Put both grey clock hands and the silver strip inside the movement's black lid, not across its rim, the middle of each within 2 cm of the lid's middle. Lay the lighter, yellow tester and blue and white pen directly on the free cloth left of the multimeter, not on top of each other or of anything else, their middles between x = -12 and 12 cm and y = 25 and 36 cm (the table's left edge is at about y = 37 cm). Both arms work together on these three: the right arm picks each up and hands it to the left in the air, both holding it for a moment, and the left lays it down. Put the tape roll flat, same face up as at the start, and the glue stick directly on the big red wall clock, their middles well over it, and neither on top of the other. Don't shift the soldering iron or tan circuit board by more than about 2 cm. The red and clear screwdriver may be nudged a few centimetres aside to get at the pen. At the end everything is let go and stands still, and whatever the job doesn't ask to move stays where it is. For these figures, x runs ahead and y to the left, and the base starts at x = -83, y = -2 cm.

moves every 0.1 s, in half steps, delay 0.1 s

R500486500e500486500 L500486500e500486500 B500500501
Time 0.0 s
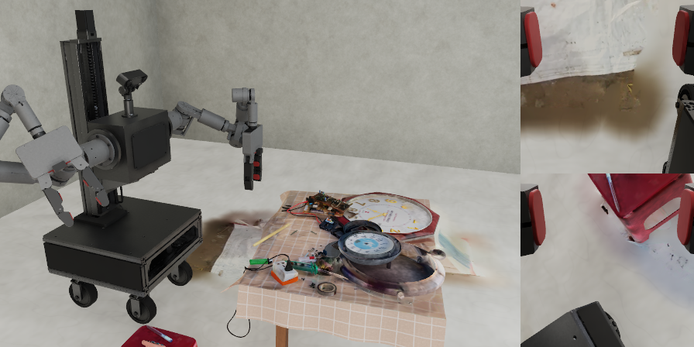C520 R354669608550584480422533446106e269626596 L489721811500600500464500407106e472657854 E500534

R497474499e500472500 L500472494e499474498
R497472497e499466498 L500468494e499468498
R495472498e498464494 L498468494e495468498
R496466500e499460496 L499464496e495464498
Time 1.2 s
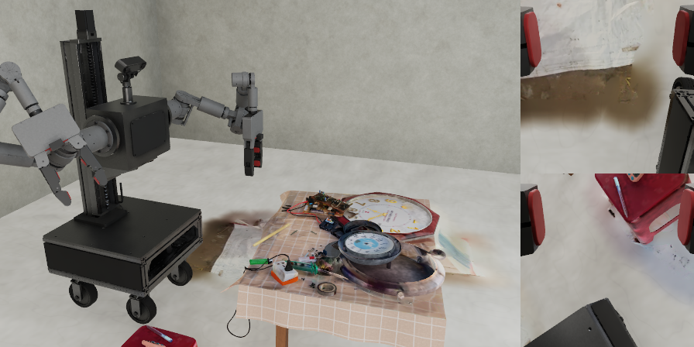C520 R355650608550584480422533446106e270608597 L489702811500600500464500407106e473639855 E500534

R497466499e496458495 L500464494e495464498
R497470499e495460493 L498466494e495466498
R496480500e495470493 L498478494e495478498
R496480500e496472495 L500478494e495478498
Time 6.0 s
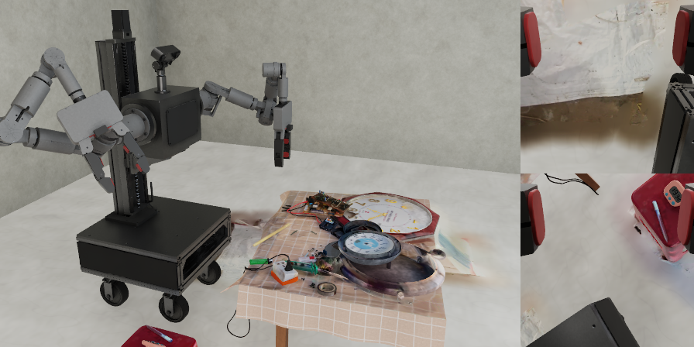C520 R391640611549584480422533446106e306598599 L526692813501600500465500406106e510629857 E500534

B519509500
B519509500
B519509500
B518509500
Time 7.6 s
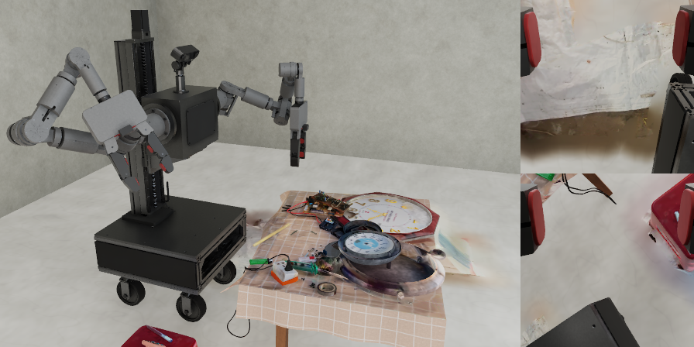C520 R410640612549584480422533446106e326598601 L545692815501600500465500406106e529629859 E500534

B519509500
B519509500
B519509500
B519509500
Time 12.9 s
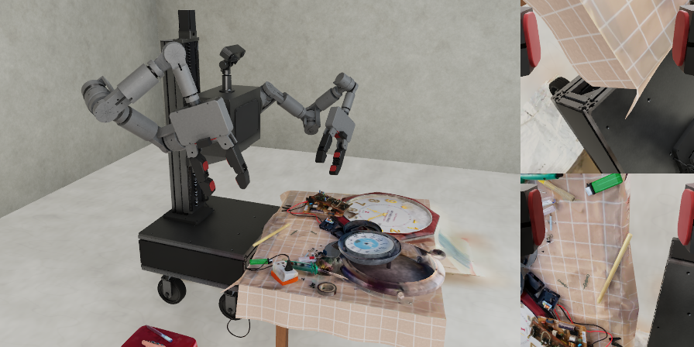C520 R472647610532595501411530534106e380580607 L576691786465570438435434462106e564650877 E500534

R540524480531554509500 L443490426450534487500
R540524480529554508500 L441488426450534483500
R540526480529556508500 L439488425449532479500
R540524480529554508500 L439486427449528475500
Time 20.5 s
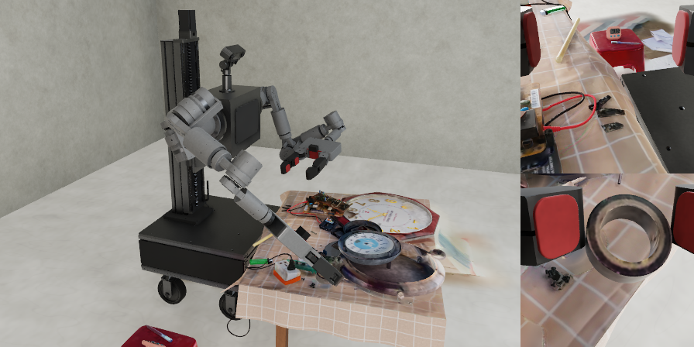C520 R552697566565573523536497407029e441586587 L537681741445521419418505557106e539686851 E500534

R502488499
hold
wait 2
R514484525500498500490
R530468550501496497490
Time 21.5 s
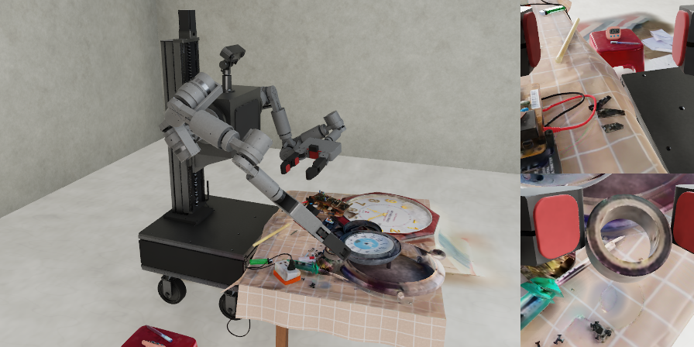C520 R562686583564572527541497409029e443576593 L537681741445521419418505557106e539686851 E500534

R568490607501490497490
R568496608501492497490
R568500608501492497490
R568500608501492497490
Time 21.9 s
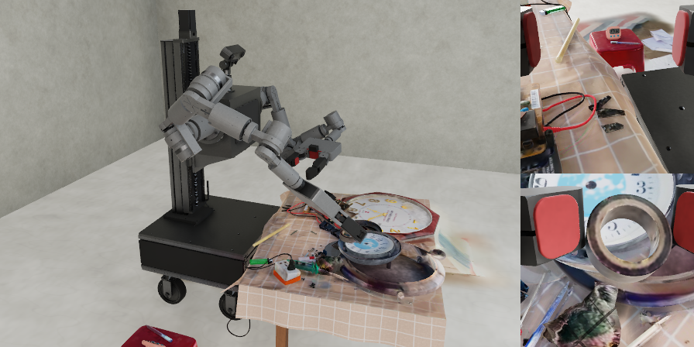C520 R576684606564570531547497412029e453572600 L537681741445521419418505557106e539686851 E500534

R568502608501492497490
R569502610501490497490
R568502613501490497490
R569502610501492497490
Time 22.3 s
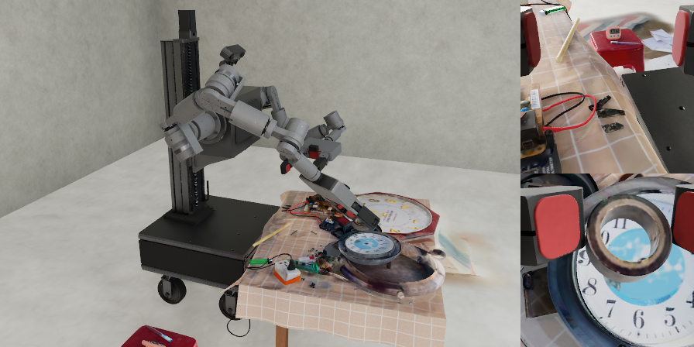C520 R591684630562569537553497415029e466572608 L537681741445521419418505557106e539686851 E500534

R567504611501492497490
R567506611501490497490
R567506611501490497490
R566508614502492499490
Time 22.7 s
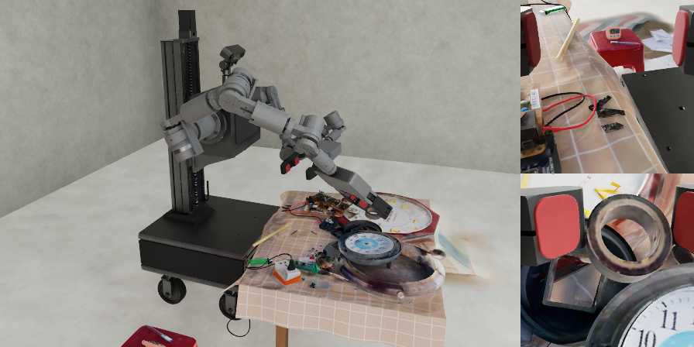C520 R606685653562567541558497419029e479576618 L537681741445521419418505557106e539686851 E500534

R564512613502490499490
R563516606503490497490
R548538578501494497490
R533556551
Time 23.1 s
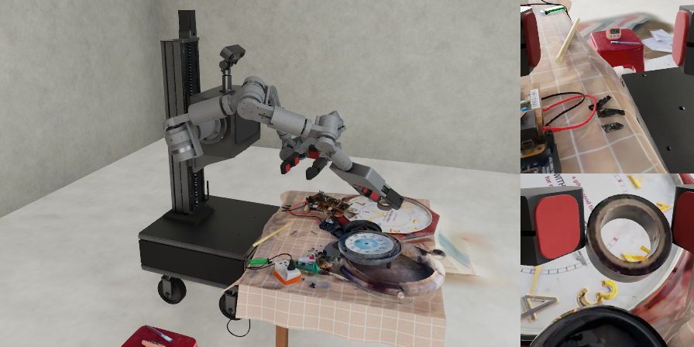C520 R620686673561565545562496421029e490584629 L537681741445521419418505557106e539686851 E500534

R521566532
R511576517
R508560510
R502546506
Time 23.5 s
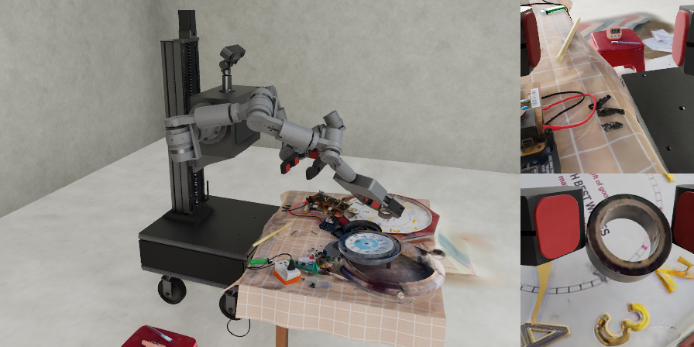C520 R624702683559565547564498423029e498596634 L537681741445521419418505557106e538686851 E500534

R501534502
R501530502
R501514502500498500540
R500500500500500500540
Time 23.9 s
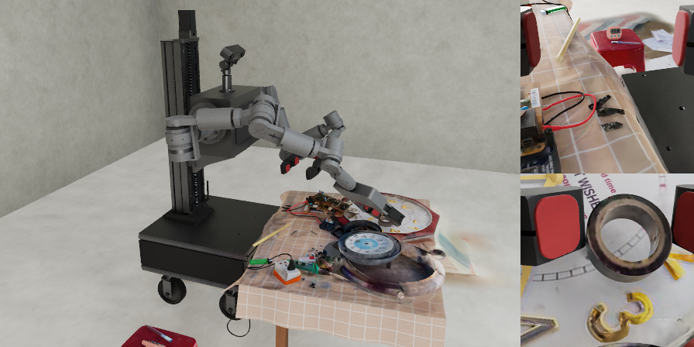C520 R625708683560565547563497423029e499601634 L537681741445521419418505557106e538686851 E500534

R497494499500500500540
R499490496500500500523
R497482497500500500529
R496474495500500500505
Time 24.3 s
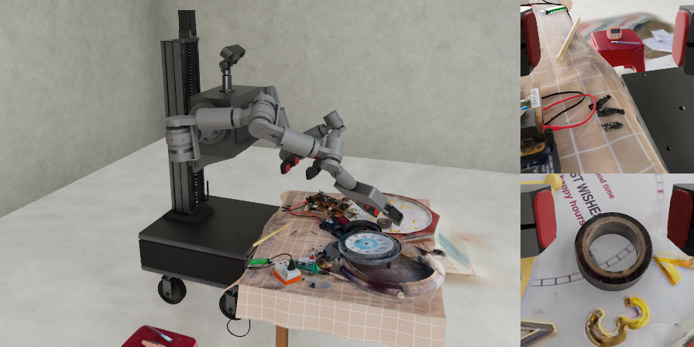C520 R625707683560565547564497423084e499600634 L537681741445521419418505557106e538686851 E500534

R489450494
R481430496
R457414493
R431406488502498499510e436404456
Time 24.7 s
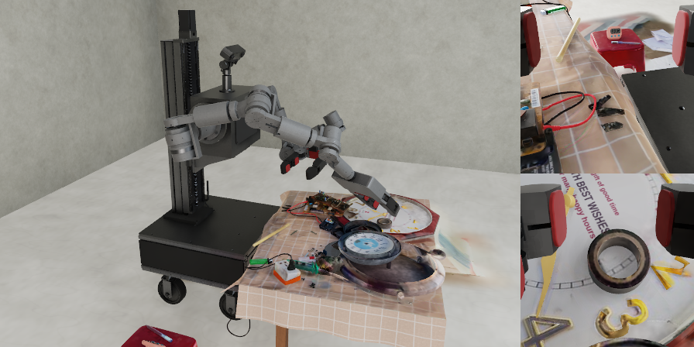C520 R621695683559565547564497423084e494590631 L537681741445521419418505557106e538686851 E500534

R404436484505494496508e420428426
R386468477506492493510
R381486475506492493508
R382490477506492493509
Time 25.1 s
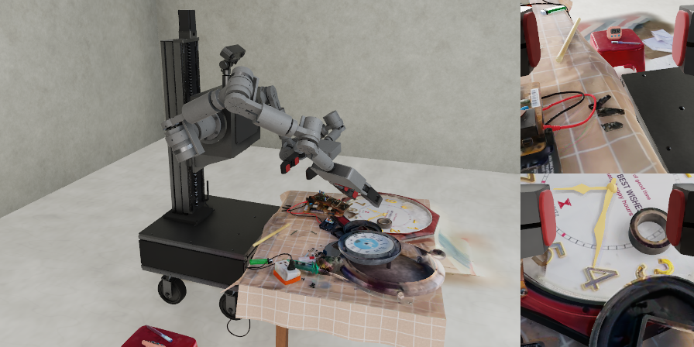C520 R602686680558563551567498426094e481577619 L537681741445521419418505557106e538686851 E500534

R380494478506494493507
R378496478506494493506
R376496479507492495500
R379494476507494495500
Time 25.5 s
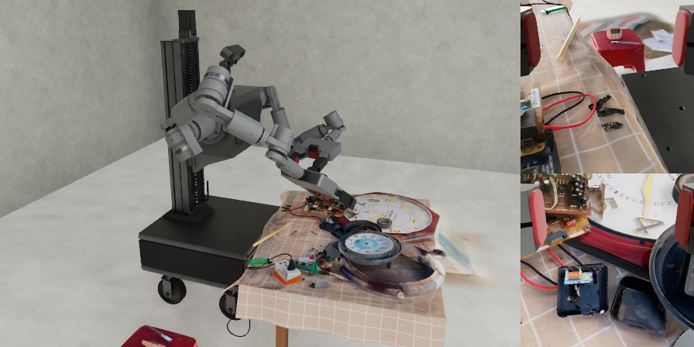C520 R572686675557558558572499431106e457576600 L537681741445521419418505557106e538686851 E500534

R376500479507494495500
R376500479504492494500
R379510480504492494500
R379518480505494496500
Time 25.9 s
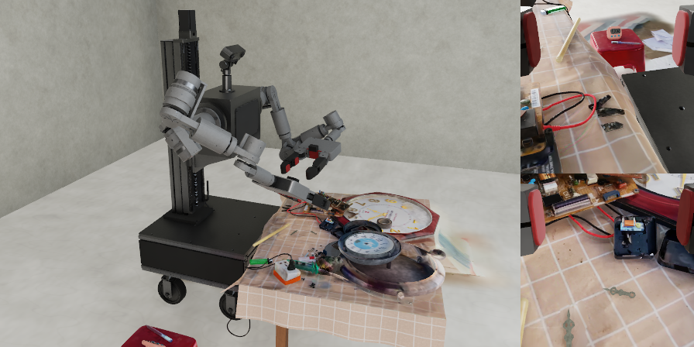C520 R545686670556554563576498435106e434580589 L537681741445521419418505557106e538686851 E500534

R381532482505496496500e405528487
R386540482505496496500e414530493
R411534487
R434528491502498499500
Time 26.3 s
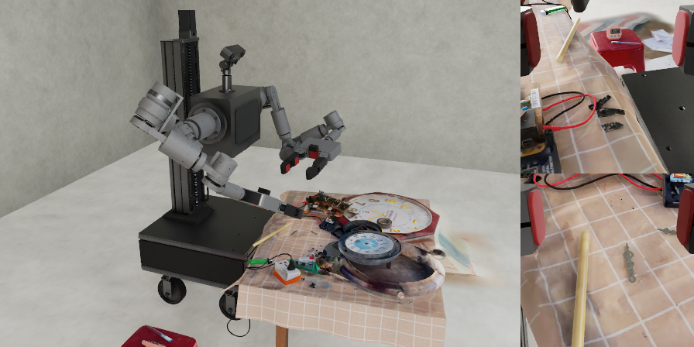C520 R520694666555551566578499437106e415586586 L537681741445521419418505557106e539686851 E500534

R466514494
R490502497
R500500500
hold
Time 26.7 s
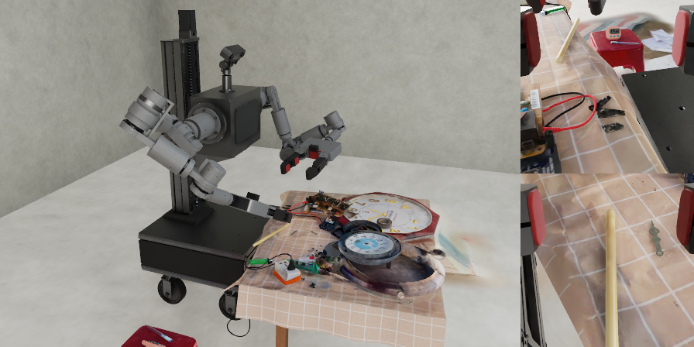C520 R513696665554550568578499438106e408590586 L537681741445521419418505557106e539686851 E500534

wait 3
R507520506502500499460
R513542510502500499460
R514550509504500500482
R513550512504500500486
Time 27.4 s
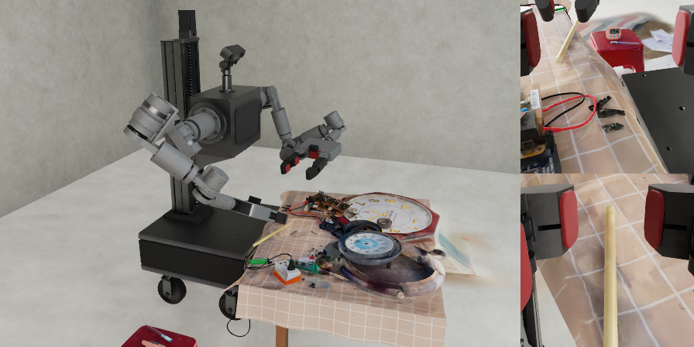C520 R514700667554549568579499438060e411593584 L537681741445521419418505557106e539686851 E500534

R507542512503500501516
R506532509
R506524509500500500509
R506522510500500500508
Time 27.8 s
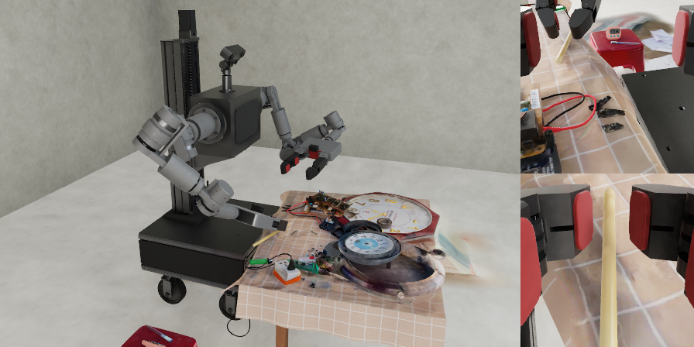C520 R517709669554547570579500439043e418601581 L537681741445521419418505557106e539686851 E500534

R506516510
R507512512
R505510507500500500494
R503510503500500500477
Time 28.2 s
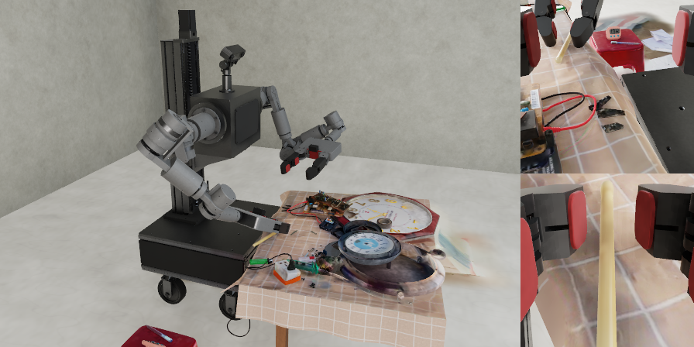C520 R519712671555547569578500438039e421604581 L537681741445521419418505557106e539686851 E500534

R504508505500500500474
R504508505500500500481
R506506509
R506504510
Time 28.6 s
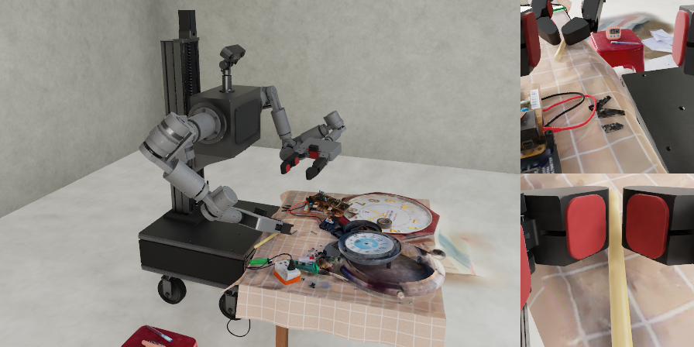C520 R520713673555546570579500438002e422605580 L537681741445521419418505557106e539686851 E500534

R507502508
R507504506
R503504503
hold
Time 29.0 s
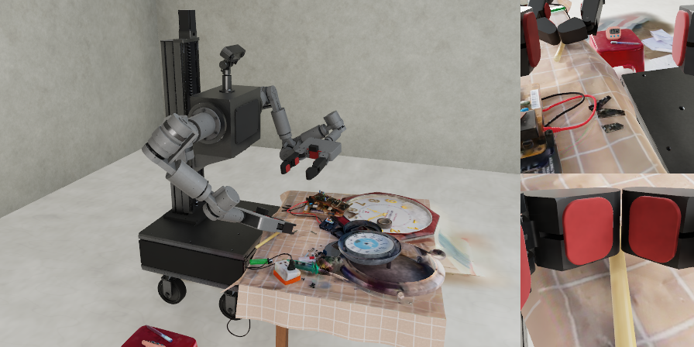C520 R521713675555546570579500438001e424606580 L537681741445521419418505557106e539686851 E500534

R497482497
R495464493
R498450490
R498442494
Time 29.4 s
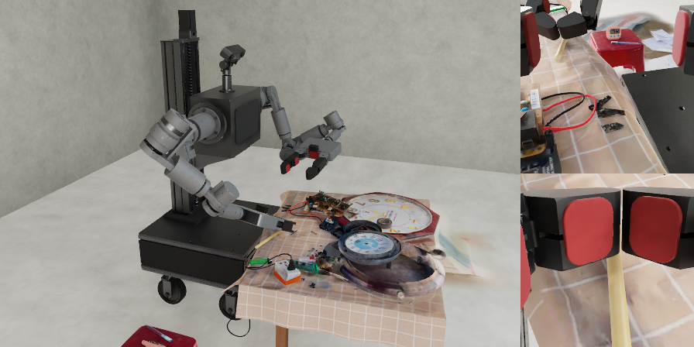C520 R521709673555547569579500438001e422602581 L537681741445521419418505557106e539686851 E500534

R498438494e482444514
R500438494e485444517
R501464497
R500490500
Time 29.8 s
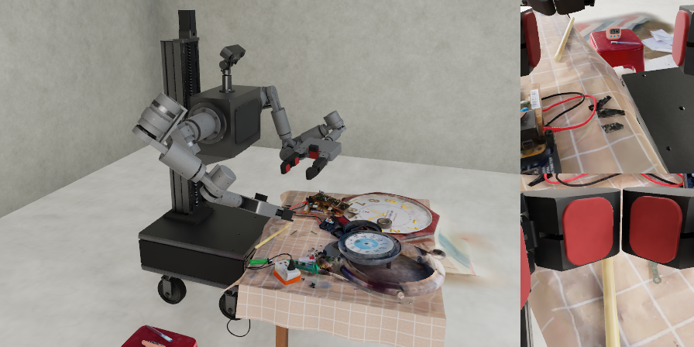C520 R521698672555547569578499438001e417593584 L537681741445521419418505557106e539686851 E500534

hold
hold
hold
R496502491498498501540
R490504480495498504540
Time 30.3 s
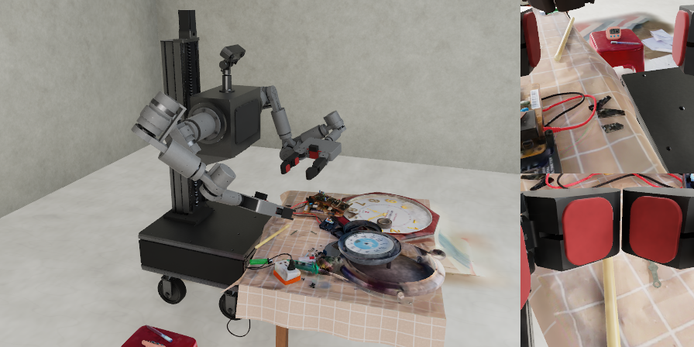C520 R520697672555547569578499438002e417591584 L537681741445521419418505557106e539686851 E500534

R487504477495498504540
R489504477494496502540
R488504479495496504540
R487504477495496504533
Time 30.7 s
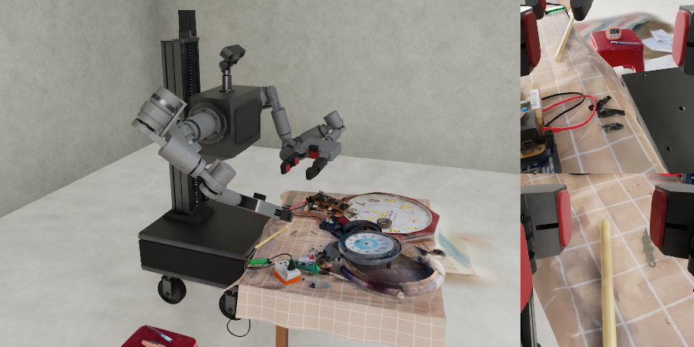C520 R518698667552551568580499440075e417588585 L537681741445521419418505557106e539686851 E500534

R489504477495496504536
R487506477495498504509
R487506477494498502500
R487504477496496501500
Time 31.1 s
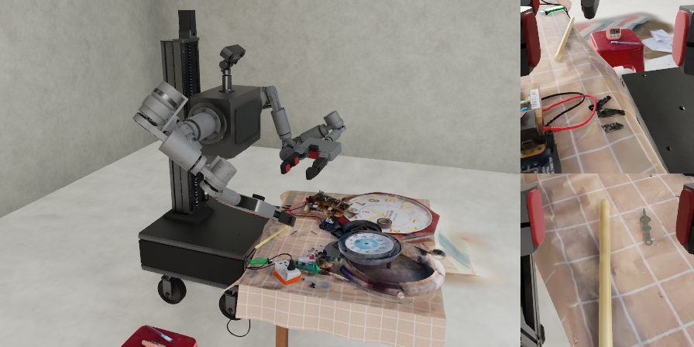C520 R515699662549555567581499441106e418584586 L537681741445521419418505557106e539686851 E500534

R493502488
Re510492503
Re508492503
hold
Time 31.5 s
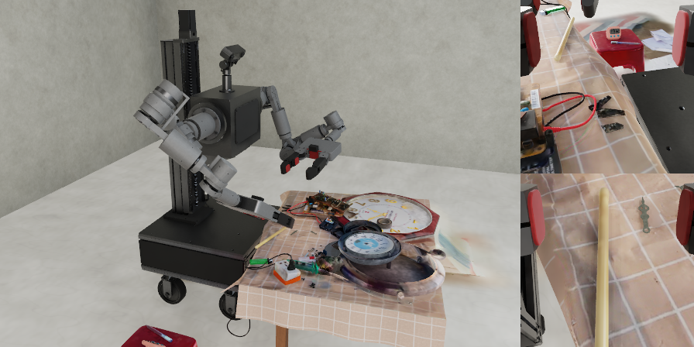C520 R514700660548556567582499442106e419583587 L537681741445521419418505557106e539686851 E500534

hold
hold
R502522510501500502460
R504546522501502502460
R504544520501502502484
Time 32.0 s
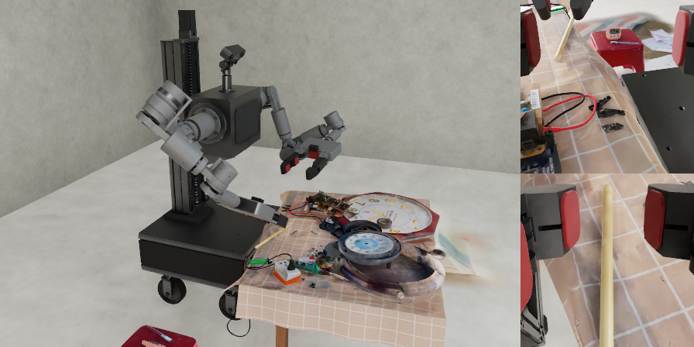C520 R513703661547557568582500443061e421584586 L537681741445521419418505557106e539686851 E500534

R503534514501500502482
R506530510500500500507
R506528510
R506522510500500500509
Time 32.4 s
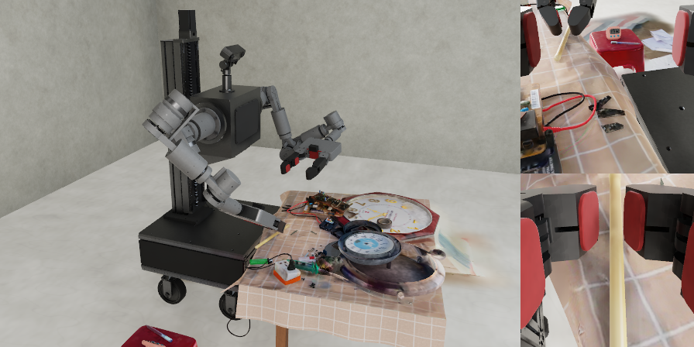C520 R514710665547557568582501443030e425589584 L537681741445521419418505557106e539686851 E500534

R507516512500500500505
R506510509500500500478
R501508504500500500485
R501508504498500501494
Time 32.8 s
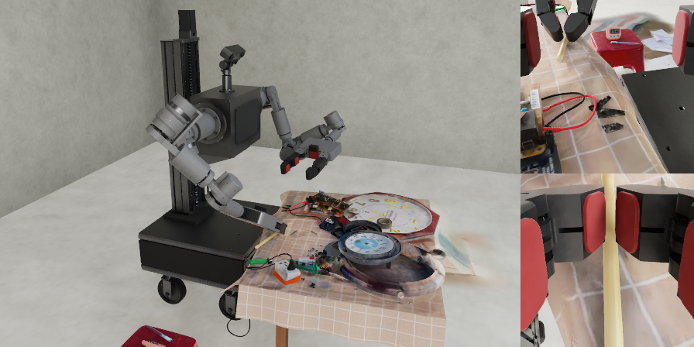C520 R516712667548556568582501442017e427593583 L537681741445521419418505557106e539686851 E500534

R505508507500500500486
R507506508
R507504512
R506504510
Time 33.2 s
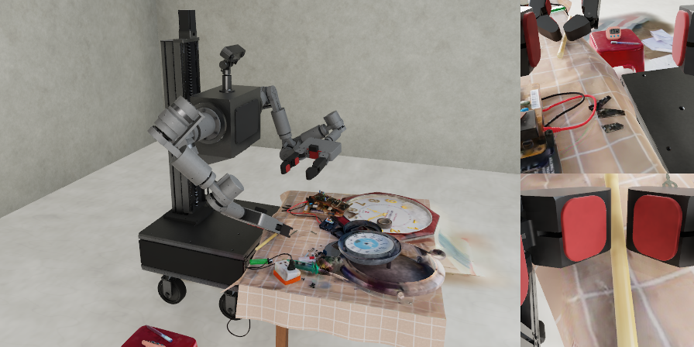C520 R517715668547556568581501442002e429594583 L537681741445521419418505557106e539686851 E500534

R505504507
hold
hold
R499482496
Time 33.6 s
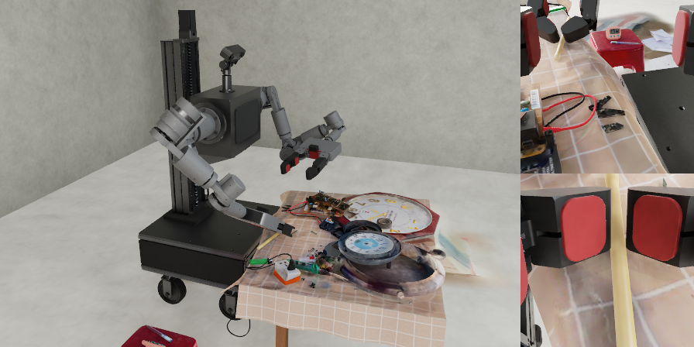C520 R518715669548556568581500442002e429594583 L537681741445521419418505557106e539686851 E500534

R496462495
R498448494
R498442494
R498440494
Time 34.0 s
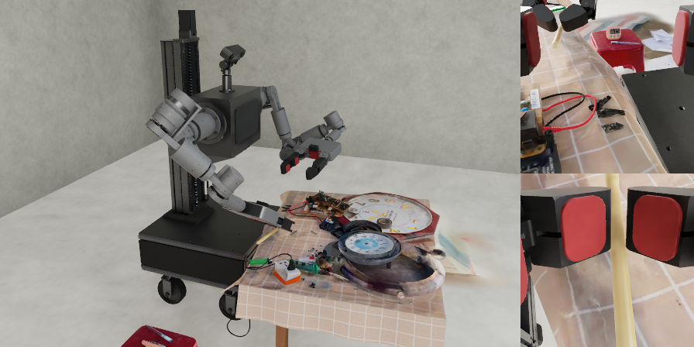C520 R518707668548557567581500442002e427588585 L537681741445521419418505557106e539686851 E500534

R500438496e484446526
R499464498e496464517
R500490500
hold
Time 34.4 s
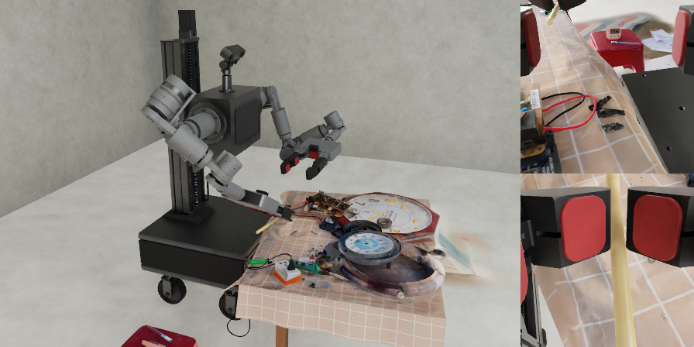C520 R518697667548556567581500441002e424580588 L537681741445521419418505557106e539686851 E500534

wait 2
R528486511504494499498
R555474519509488496498
R582462532514480492498
R595456540516476492498
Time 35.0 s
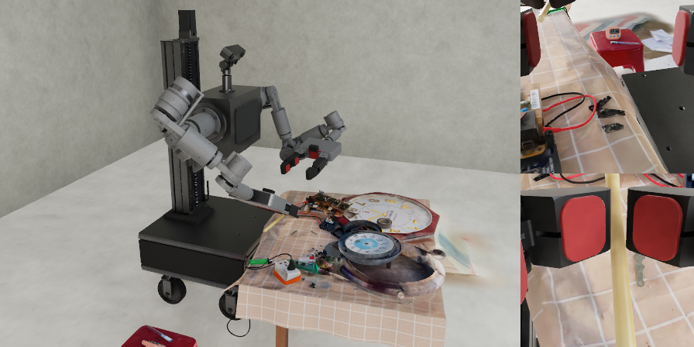C520 R525694669545552572585500447002e433583588 L537681741445521419418505557106e539686851 E500534

R602462541517478493498
R604468547517480493498
R609480547509492496498
R608490550504504499498
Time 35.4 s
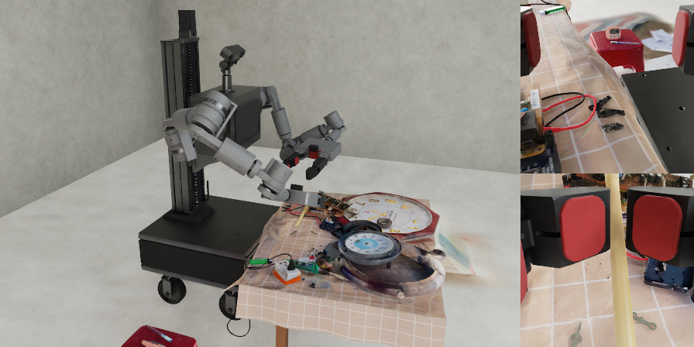C520 R549687678537542583591500459002e458593591 L537681741445521419418505557106e539686851 E500534

R613496546502508499498
R612500546503506501498
R617504547500508500498
R615504548500510500498
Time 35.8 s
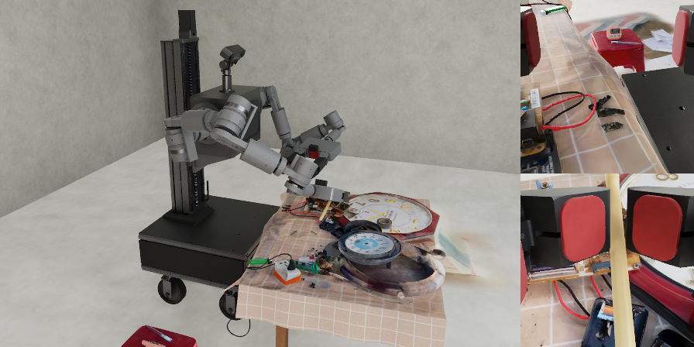C520 R570685687540540583590501457002e473598598 L537681741445521419418505557106e538686851 E500534

R614504546497518503498
R612506547492526507498
R615506548491530505498
R615504548491530505498
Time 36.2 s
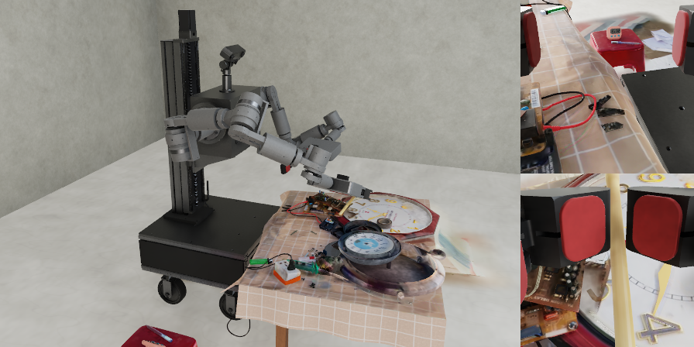C520 R598686697551544573582501442002e486597612 L537681741445521419418505557106e538686851 E500534

R614508544490528508498
R608514546490528508498
R584532540493520505498
R559544531496510501498
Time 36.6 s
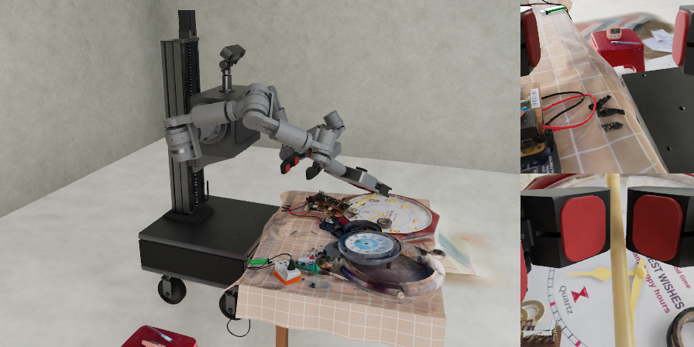C520 R622688707563551558568501426002e495594630 L537681741445521419418505557106e538686851 E500534

R534562521
R515572518
R507556508
R502542506
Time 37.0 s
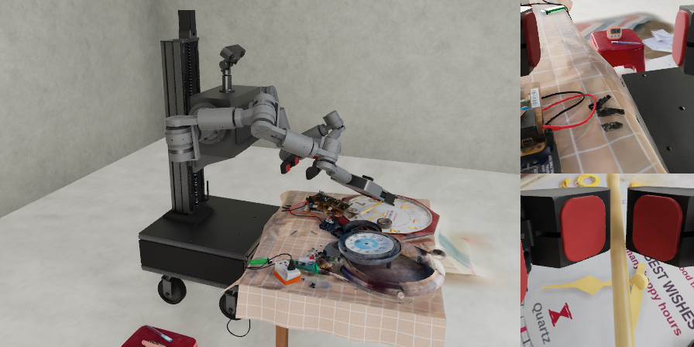C520 R628701711564553556565500424002e501604639 L537681741445521419418505557106e538686851 E500534

R501532502
R501528502
R501514502500500500540
R499500503500500500540
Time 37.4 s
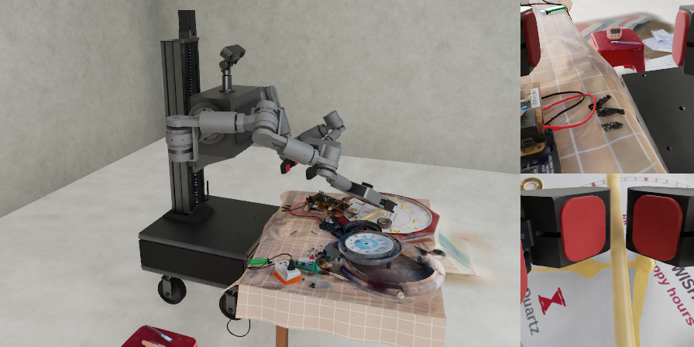C520 R628708711564553556565500424009e502609639 L537681741445521419418505557106e538686851 E500534

R497494499500500500540
R497490497500500500515
R497482497500500500508
R496474495500500500506
